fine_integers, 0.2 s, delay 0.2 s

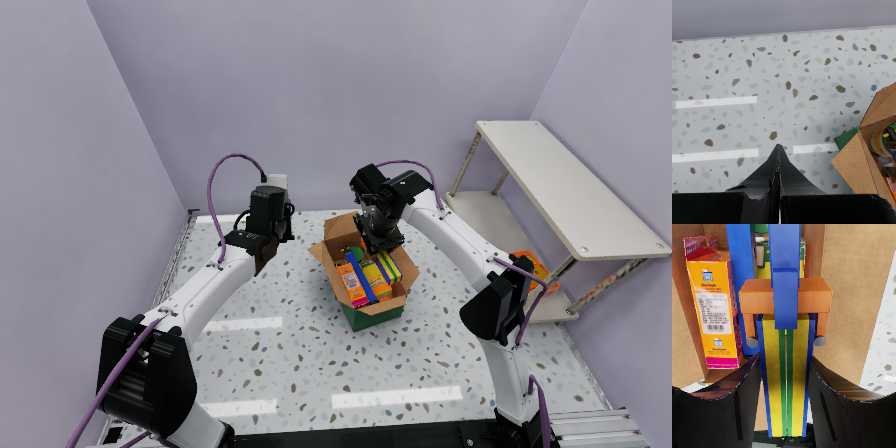R 380 -68 198, 33 4 -94, 30 -95 6, 35. L 460 179 232, 88 -4 -47, -5 -100 0, 0. Camera -89 68 812, 68 -4 -73, -6 -100 0
37971,-6842,19809,30523,4803,5271,3480,46022,17895,23246,26741,-617,16048,0

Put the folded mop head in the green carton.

38090,-7605,14398,30073,4699,4912,0,46019,17881,23251,26737,-619,16049,0
